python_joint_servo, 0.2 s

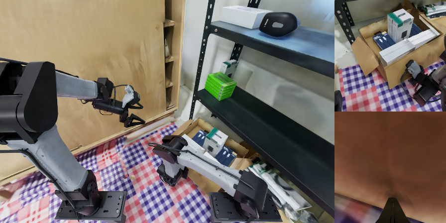R joints 52 191 86 19 62 74, 291 -114 53, 72 -51 -47, -49 -85 18, 0. L joints 2 98 56 -32 55 70, 331 123 488, 18 -81 -55, -97 -23 2, 98. Camera -99 -5 931, 71 1 -70, 1 -100 -1
right.servo_j([0.916, 3.329, 1.500, 0.330, 1.076, 1.287])
right.gripper.move(0.000)
left.servo_j([0.033, 1.708, 0.985, -0.566, 0.959, 1.215])
left.gripper.move(0.098)

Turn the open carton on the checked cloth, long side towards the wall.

right.servo_j([0.837, 3.298, 1.538, 0.244, 1.212, 1.348])
